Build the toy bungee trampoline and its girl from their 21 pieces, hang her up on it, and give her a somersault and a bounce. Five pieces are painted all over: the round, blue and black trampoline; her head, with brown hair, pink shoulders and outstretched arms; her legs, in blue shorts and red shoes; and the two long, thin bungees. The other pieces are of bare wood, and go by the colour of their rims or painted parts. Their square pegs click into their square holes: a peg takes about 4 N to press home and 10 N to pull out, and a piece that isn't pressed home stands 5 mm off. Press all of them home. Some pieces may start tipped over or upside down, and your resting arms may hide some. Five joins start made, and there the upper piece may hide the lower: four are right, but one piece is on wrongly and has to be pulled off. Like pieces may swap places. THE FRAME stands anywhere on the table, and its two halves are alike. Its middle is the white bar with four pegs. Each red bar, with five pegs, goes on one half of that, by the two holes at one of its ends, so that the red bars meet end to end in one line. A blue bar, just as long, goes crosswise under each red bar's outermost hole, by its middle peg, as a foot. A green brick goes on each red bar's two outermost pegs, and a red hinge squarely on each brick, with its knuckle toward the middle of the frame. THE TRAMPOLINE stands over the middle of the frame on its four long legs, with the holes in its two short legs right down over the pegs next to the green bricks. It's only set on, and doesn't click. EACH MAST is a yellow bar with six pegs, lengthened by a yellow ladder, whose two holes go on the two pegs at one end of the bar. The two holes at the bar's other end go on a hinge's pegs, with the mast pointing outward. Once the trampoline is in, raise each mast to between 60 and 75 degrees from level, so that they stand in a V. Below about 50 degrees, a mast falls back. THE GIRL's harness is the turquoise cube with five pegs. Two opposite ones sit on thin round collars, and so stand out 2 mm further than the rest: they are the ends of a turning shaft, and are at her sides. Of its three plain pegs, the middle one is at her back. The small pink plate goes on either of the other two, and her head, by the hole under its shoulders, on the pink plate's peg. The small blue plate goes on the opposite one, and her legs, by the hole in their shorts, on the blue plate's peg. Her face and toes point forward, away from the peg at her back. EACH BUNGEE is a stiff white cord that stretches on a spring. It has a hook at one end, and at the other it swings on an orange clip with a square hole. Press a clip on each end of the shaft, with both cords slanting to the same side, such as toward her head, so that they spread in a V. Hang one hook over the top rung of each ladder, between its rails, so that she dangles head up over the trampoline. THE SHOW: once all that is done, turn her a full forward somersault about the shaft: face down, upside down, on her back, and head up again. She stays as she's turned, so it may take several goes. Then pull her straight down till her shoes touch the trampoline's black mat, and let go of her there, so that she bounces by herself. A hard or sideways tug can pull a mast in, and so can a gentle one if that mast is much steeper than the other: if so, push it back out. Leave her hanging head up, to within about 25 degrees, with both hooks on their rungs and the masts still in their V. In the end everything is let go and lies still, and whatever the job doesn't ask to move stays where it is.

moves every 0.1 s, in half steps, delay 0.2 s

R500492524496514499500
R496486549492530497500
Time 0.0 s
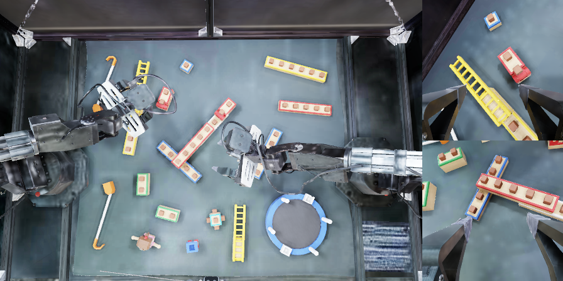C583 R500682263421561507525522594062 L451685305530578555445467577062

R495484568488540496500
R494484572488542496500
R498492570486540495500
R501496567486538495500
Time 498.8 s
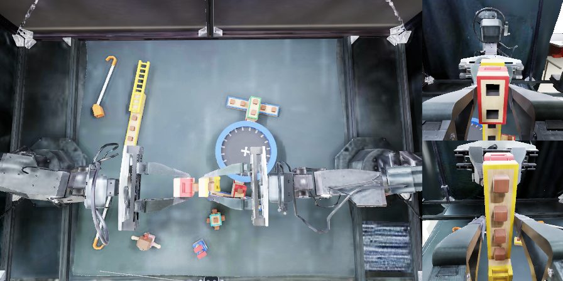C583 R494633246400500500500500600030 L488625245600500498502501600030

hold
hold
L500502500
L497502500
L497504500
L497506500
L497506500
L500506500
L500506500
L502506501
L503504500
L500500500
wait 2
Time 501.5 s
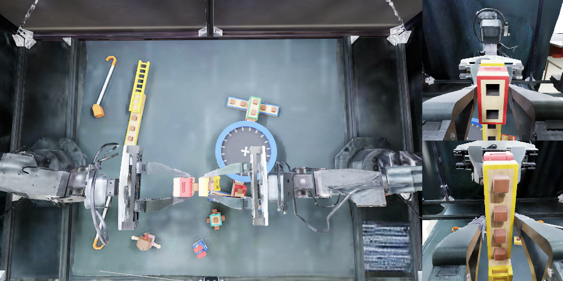C583 R494633246400500500500500600030 L488625246600499498502501600030

L504504501
L500500500
L500500500
hold
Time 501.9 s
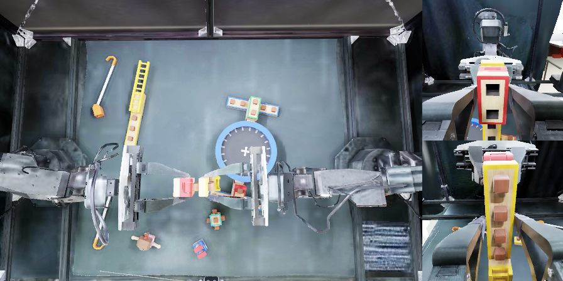C583 R494633246400500500500500600030 L488625245600499498502501600030

hold
hold
L497500498
L496500499
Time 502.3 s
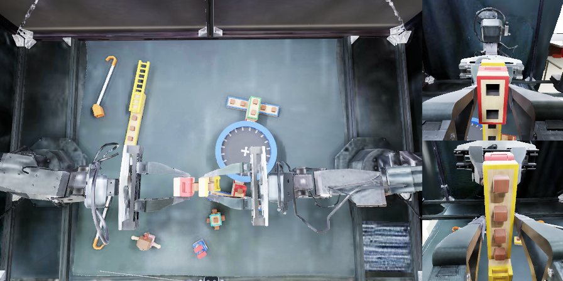C583 R494633246400500500500500600030 L488625246600500499501501600030

L495504496
L491504499
L491504499
L492508497
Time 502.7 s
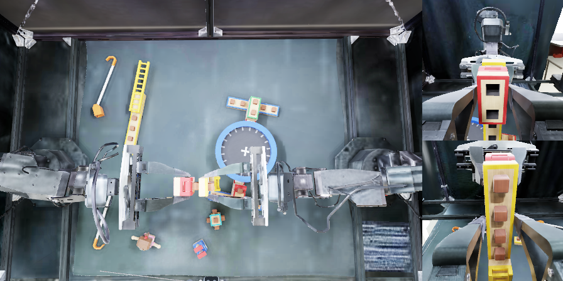C583 R494633246400500500500500600030 L488625246600500499501502600030

L495508496
L498508496
L501508496
L501508496
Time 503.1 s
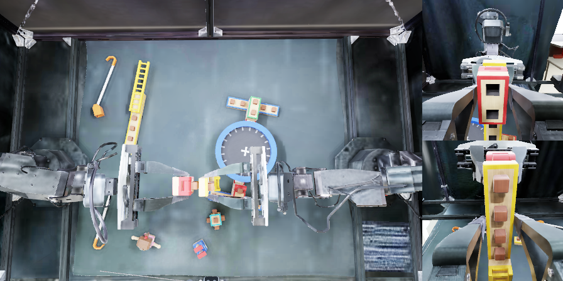C583 R494633246400500500500500600030 L487625246600499499501501600030

L501508496
L501506496
L502506497
L502504497
hold
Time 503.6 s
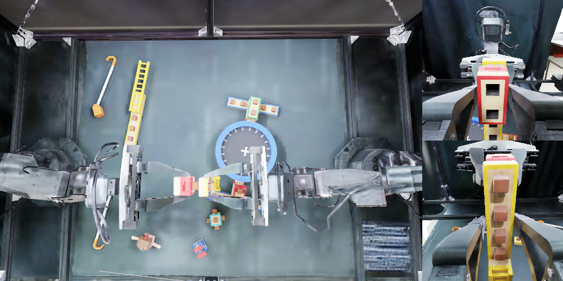C583 R494633246400500500500500600030 L488626246600500499501501600030

L502502497
L504502498
L504502498
L507502497
L500500500
hold
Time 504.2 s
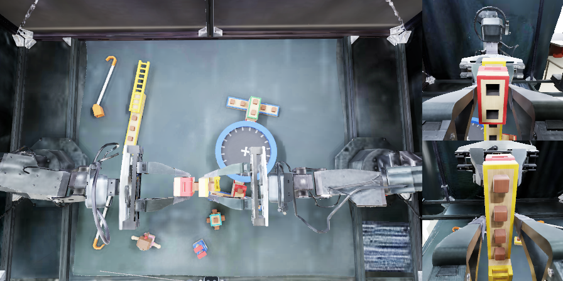C583 R494633246400500500500500600030 L488626246600499499501501600030

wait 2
L500500497
L501498496
L501496498
L499494504
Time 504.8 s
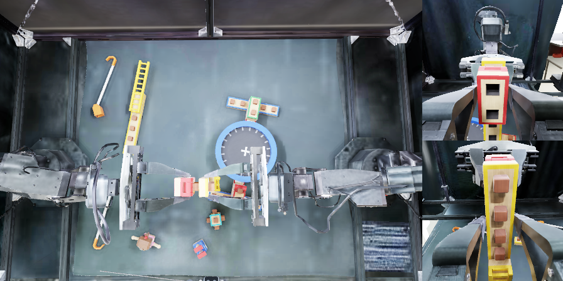C583 R494633246400500500500500600030 L488626246600500499501501600030

L500496500
L501496496
L500494500
L501494506
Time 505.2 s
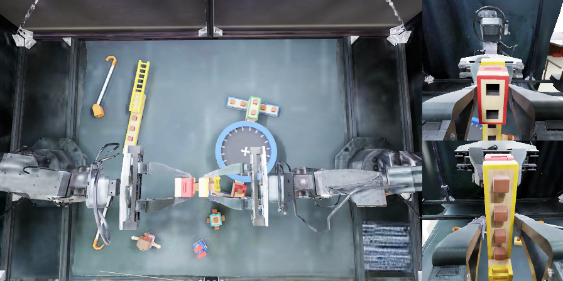C583 R494633246400500500500500600031 L488626245600500498502501600030

L500494507
L500492500
L500494493
L499492492
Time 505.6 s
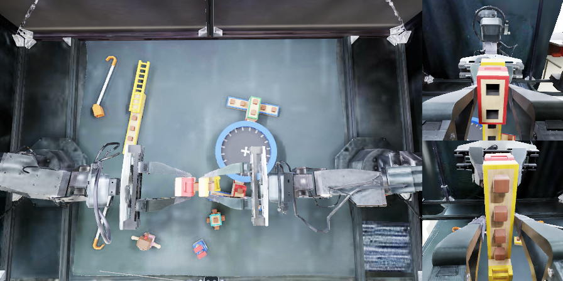C583 R494633246400500500500500600031 L488625246600500498502501600030

L500492500
L499492504
L500494503
L502496497
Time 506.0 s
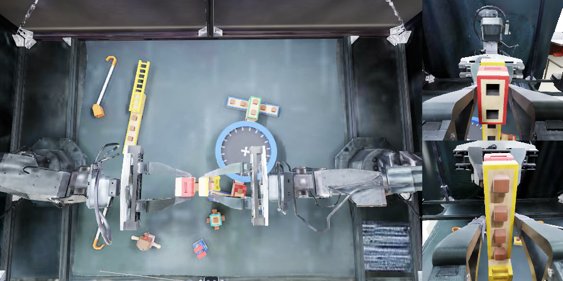C583 R494633246400500500500500600031 L488625246600501499501501600030

L502498497
L503498500
L503500500
L504502501
